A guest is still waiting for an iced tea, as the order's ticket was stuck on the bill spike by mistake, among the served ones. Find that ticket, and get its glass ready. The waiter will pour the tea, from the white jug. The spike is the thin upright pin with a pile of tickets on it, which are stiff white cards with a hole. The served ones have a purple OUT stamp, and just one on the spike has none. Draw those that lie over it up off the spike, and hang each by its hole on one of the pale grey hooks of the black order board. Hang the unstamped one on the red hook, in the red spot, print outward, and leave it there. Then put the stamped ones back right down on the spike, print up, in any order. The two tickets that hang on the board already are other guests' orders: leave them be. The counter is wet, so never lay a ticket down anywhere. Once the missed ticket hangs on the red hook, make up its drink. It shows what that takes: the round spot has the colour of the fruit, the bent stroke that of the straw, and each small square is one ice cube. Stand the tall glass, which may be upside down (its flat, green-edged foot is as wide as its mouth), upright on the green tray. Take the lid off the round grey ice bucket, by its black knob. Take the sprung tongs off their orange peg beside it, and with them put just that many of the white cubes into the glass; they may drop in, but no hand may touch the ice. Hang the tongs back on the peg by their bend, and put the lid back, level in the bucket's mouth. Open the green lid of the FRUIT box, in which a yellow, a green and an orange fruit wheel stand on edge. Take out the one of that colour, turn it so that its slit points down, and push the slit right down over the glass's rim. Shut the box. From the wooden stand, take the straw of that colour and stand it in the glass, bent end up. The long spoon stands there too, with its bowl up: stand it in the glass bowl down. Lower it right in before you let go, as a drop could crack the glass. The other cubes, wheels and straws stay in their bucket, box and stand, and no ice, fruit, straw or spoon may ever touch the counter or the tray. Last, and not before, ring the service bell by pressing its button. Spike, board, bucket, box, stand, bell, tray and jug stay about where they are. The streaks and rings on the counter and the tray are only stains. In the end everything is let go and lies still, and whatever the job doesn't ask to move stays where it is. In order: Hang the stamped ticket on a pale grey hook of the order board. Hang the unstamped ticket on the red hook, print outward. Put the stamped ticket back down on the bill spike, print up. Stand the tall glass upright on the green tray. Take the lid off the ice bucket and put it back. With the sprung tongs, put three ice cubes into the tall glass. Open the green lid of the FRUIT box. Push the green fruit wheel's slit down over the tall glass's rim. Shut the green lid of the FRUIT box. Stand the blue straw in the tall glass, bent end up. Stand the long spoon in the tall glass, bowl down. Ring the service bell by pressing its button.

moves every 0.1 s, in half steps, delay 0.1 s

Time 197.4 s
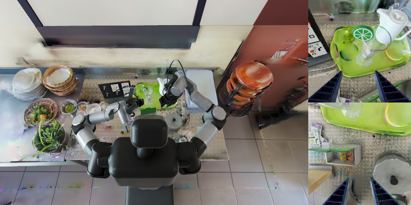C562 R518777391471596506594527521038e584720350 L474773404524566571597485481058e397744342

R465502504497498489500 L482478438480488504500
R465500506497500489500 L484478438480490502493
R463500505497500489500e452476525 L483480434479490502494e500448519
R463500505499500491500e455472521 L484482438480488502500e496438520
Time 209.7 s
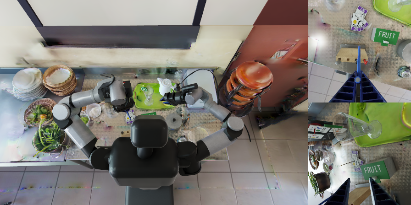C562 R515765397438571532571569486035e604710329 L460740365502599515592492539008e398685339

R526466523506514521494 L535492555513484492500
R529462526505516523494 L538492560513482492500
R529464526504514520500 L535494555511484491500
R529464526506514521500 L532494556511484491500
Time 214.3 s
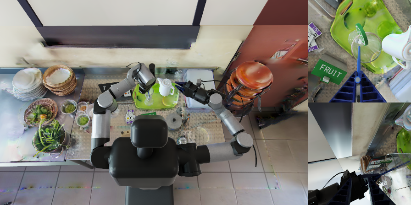C562 R536736416428522565513597481030e612716310 L490763415502597524567481572008e439702358

hold
L500506500
L501512503497500501500
L501512503
L499512504
L499514504497500501500
L501512503
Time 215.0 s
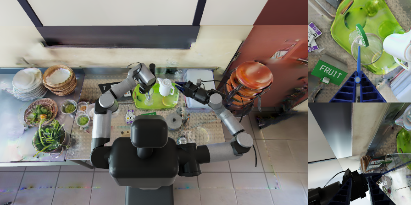C562 R536736416428522565513597481030e612716310 L490766416501598522567483572008e441703358

L501512503
L499514504
L499512504
L499510502497500501500
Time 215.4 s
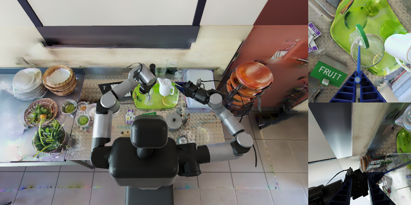C562 R536736416428522565513597481030e612716310 L490768416501598521567484572008e442705358

L499514502
L499512502
L499512504
L501514504
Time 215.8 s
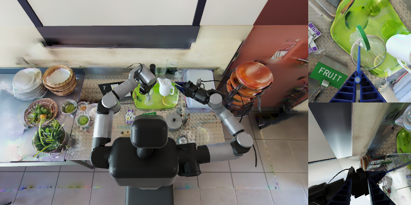C562 R536736416428522565513597481030e612716310 L490770417500598520567485572008e443706358

L499512502
L499512502
L499512502
L499512502
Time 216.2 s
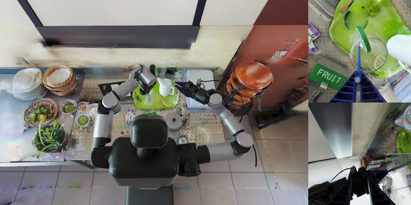C562 R536736416428522565513597481029e612716310 L490773417500598520567485572008e444707359

L501512503498500499500
L501514503
L499512502
L499512502
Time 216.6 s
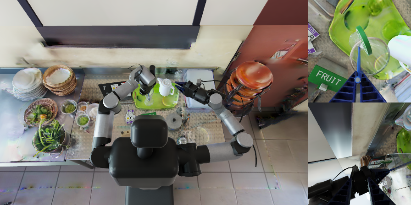C562 R536736416428522565513597481029e612716310 L490775418500598519567486573008e444708359

L499514502
L499512502499500502500
L502506501e511500499
L502500501
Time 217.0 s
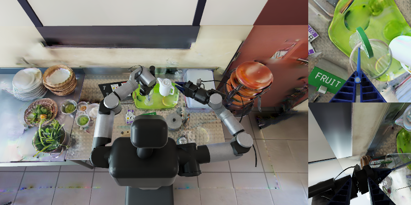C562 R536736416428522565513597481029e612716310 L490777418500598519567486573008e445709359

hold
hold
hold
L500500500500500500515
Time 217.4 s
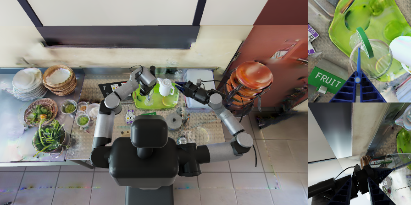C562 R536736416428522565513597481029e612716310 L490777418499598519567487573008e445709359

L500500500500500500515
L499500502500500500511
hold
hold
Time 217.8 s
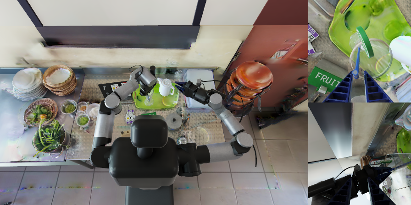C562 R536736416428522565513597481029e612716310 L490777418499598519567487573022e445709359

hold
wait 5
L501476496
L501454492
L495430477501502498500
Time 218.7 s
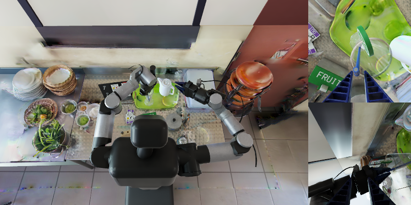C562 R536736416428522565513597481029e612716310 L490775417499598519567487573022e445708358

L487420460498506499500
L477450447497510501500
L471484440497512501500
L464504434496516501500
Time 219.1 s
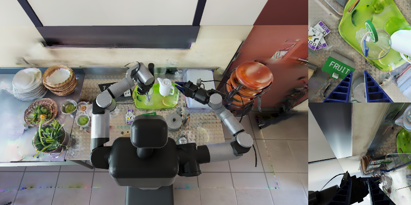C562 R536736416428522565513597481029e612716310 L486763409500598518570488570022e436701358

L464504434496516501507
L464504434496514501507
L464504434496514501500
L464504434496514501500
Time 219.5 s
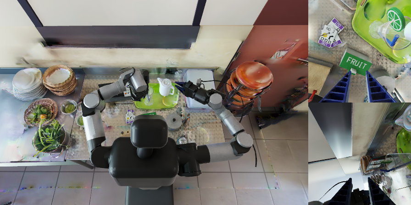C562 R536736416428522565513597481029e612716310 L479764396501599514577490563028e421700356

L464504436495514503500e446484479
L464502436495514503500e448480477
L461502437497514503500
L462504435497514501500
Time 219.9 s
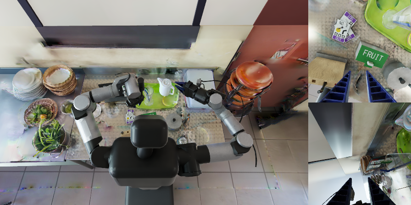C562 R536736416428522565513597481029e612716310 L471764383501599511583493555028e411698352

L464506436496514501500
L464506436496512501500
L464506436496514501500
L464504436496514501500
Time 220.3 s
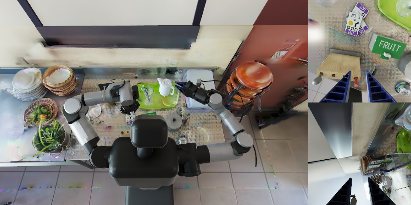C562 R536736416428522565513597481029e612716310 L464765370501600508588496548028e401697347

L479502462497508501500
L479504462498508499507
L469504446497510501507
L462506435496514501500
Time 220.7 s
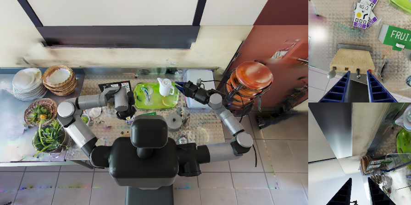C562 R536736416428522565513597481029e612716310 L458766360501600505591497541033e395696343

L479504462497508501500
L481504467497506501500
L477506461497508501500
L475506459498508499500
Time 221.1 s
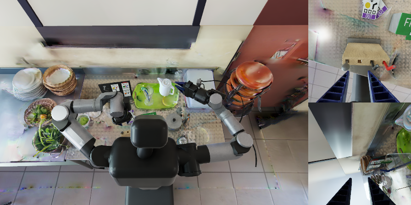C562 R536736416428522565513597481029e612716310 L453767351500600503594499535034e389696338

L481506467498508499500
L485504474500506500500
L490510484
L495516490
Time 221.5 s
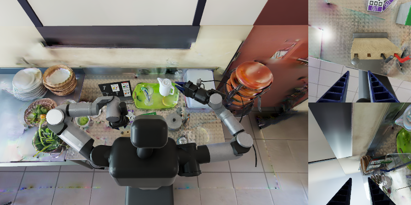C562 R536736416428522565513597481029e612716310 L449768345500600502595499531035e385696334

L495516494497502501500
L495516494
L497514495
L496514492
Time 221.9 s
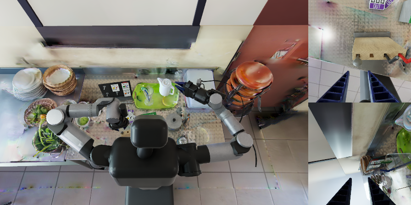C562 R536736416428522565513597481029e612716310 L449771344500600501596500530035e385697334

L495514494
L497508497
hold
hold
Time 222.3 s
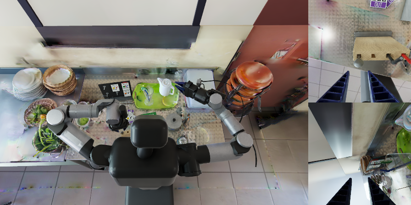C562 R536736416428522565513597481029e612716310 L448773343500600501596500529035e384698334

hold
L498514499
L499528497503498499500
L499522496
L497520495
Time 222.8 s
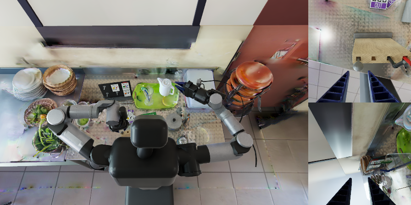C562 R536736416428522565513597481029e612716310 L448776343500600502595499530035e384699334

L500522500
L499522497
L501514498
L501514498
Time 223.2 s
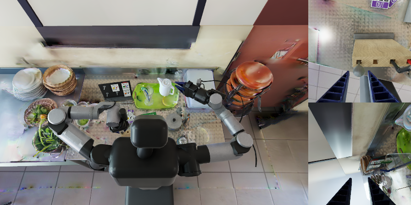C562 R536736416428522565513597481029e612716310 L448780343500600502595499530035e384700334

L500514500
L499516497
L501516498
L501512498
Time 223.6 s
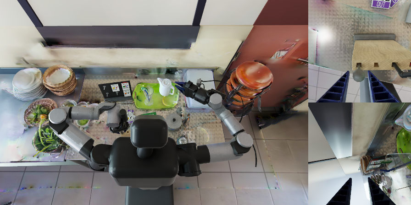C562 R536736416428522565513597481029e612716310 L448783343500600503595499530035e384702335

L501506498
hold
hold
hold
L500500500500500500476
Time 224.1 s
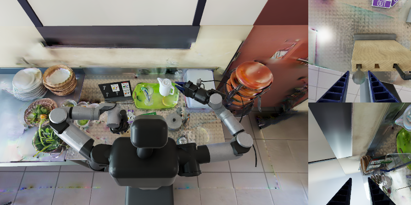C562 R536736416428522565513597481029e612716310 L448784343500600502595499530035e384702335

L500500500500500500476
L500500500500500500485
L500500500500500500490
L500500500500500500490
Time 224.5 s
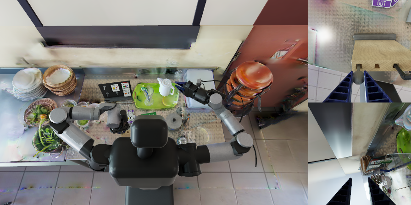C562 R536736416428522565513597481029e612716310 L448784343500600502595499530021e384702335

L500500500500500500490
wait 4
R497500503 L500480500
R494500505501498503500 L500460500
R494498506 L500438506
R494500505 L500428506
R495498503 L500450506
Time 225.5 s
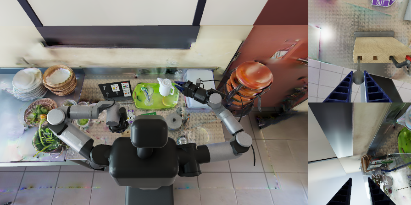C562 R535736416427521565512598482029e612717311 L448775342500600501595500530021e384698333

R497500503501500503500 L502450507
R494500505 L499436502
R496500505501498503500 L502438507
R496500505 L502438507
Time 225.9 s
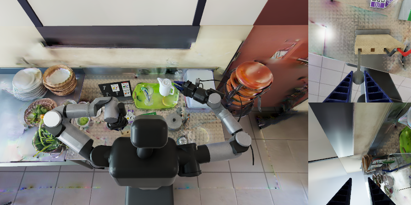C562 R533736417426519565511598483029e612719312 L448764342500600501595500530021e384693331

R496500505 L501430504
R495500503501500503500 L503438505
R496500505e498516506 L501440511
R494500505501498503500 L497432516
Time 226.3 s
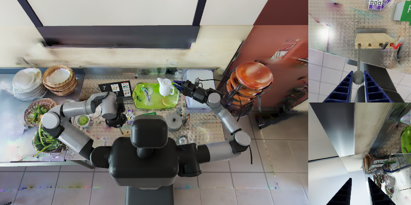C562 R533736418426518564510598483029e611720313 L448752343500600502595500530021e385690330

R496496505 L499440516
R496498505 L501456538502500494490
R494500505501498503500 L498466558504500489490
R492500504 L498472558504496489490e497490489
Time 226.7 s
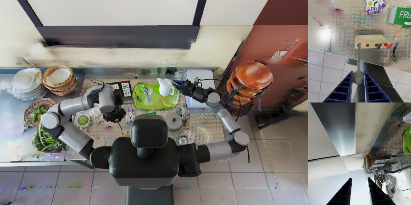C562 R532735418425517564509598484029e611723314 L447741348502600503595497530021e386687330

R492500506503498503500 L515482553509494480490e486492477
R489500507503498503500 L529490555514494469490
R489502509503498505500 L530494556515494465490
R489500509503498505500 L530494556513494464490
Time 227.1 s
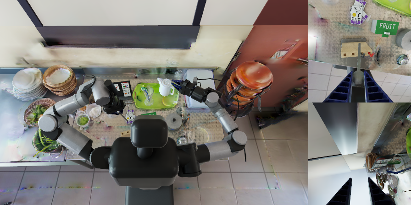C562 R530735420423514563506599486029e610726316 L451738360519598510592479532021e383688326

R487500508503496505500 L532494556513494464490
R487498508503496503500 L532494556515494467490
R489500509503498503500 L530494556515494467490
R489500509503498505500 L531496554513496466490
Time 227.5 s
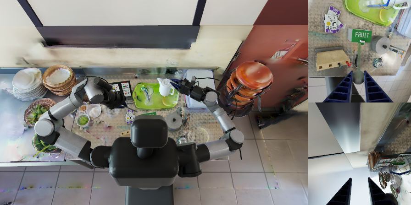C562 R527735421422510561503599488029e608730319 L458737372542588521583453531021e379691321

R487502508503496505500 L531496554513496464490
R487500508503496505500 L530496556513494464490
R489500507 L529498553513494466490
R491500508501498503500 L529498553513494466490
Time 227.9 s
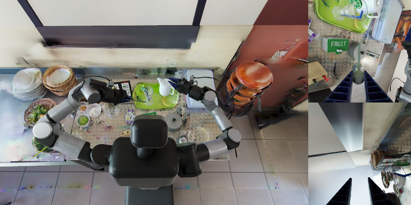C562 R525735423420506560500599490029e606733321 L465736383562572531567430527021e375695318

R492500506503498503500 L529498553513494466490
R494500505 L529498553513494466490
R494500505501498503500 L531498554511496466490
R494498506 L529498555511494466490
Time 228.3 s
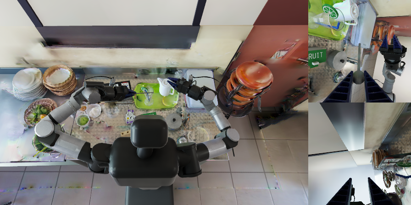C562 R523735424419504559498600491029e605736323 L472734394576551540546414521021e374700319

R492500504501498503500 L528496557513494464490
R494500505 L526496550512494468490e504574528
R497500503 L516498535507496479490
R497500503502500501500 L512492529507498483490
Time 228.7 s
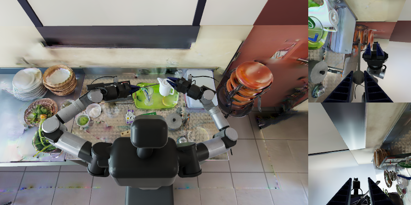C562 R522735425419502558497600492029e603737324 L478734404584529546525404514021e375711324

R495502503 L513492531507496483490
R497500503501498503500 L512496527505496483490
R497500501 L510494520504498487490
R499500502 L504494514502498492490
